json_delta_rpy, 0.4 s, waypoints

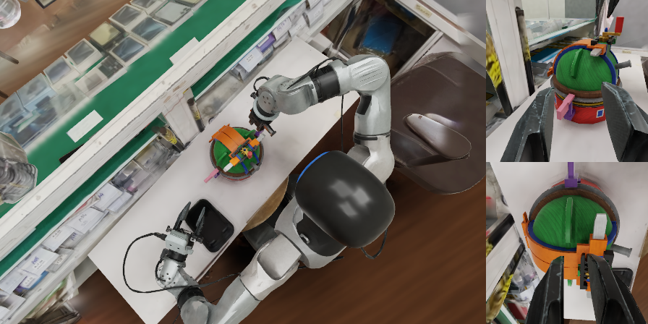R 262 -53 205, 11 16 -98, -99 3 -10, 16. L 213 201 157, 45 -89 5, -89 -45 0, 33. Camera 82 155 919, 18 -16 -97, -67 -74 0

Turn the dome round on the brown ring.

{"right": {"position": {"x": 10.9, "y": -11.7, "z": -47.1}, "rotation": {"roll": -9.2, "pitch": 5.9, "yaw": 0.7}}, "left": {"position": {"x": 0.1, "y": 0.0, "z": 0.1}, "grip": 0.39}}
